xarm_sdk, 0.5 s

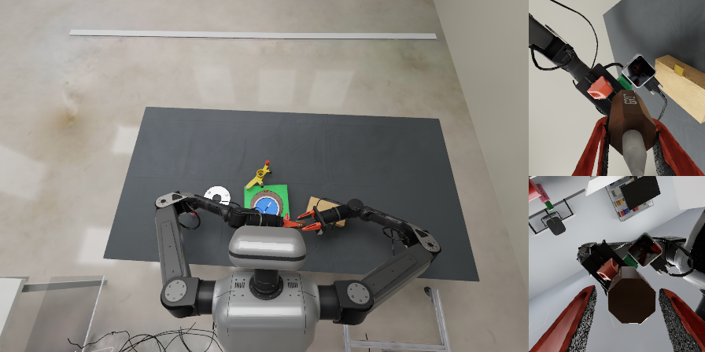R 264 -140 242, -31 95 1, -85 -28 44, 50. L 261 -104 251, 0 -93 -35, 25 34 -90, 30. Camera 78 5 1225, 37 1 -93, 3 -100 0
right.set_servo_cartesian([264.0, -139.6, 242.2, 88.5, 64.1, -163.3])
right.set_gripper_position(432)
left.set_servo_cartesian([260.8, -104.0, 250.7, -111.4, 13.7, 174.6])
left.set_gripper_position(261)

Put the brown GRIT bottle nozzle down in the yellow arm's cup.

right.set_servo_cartesian([260.9, -134.2, 241.2, 88.0, 63.7, -163.7])
right.set_gripper_position(365)
left.set_servo_cartesian([261.0, -104.0, 250.7, -111.4, 13.7, 174.7])
left.set_gripper_position(171)
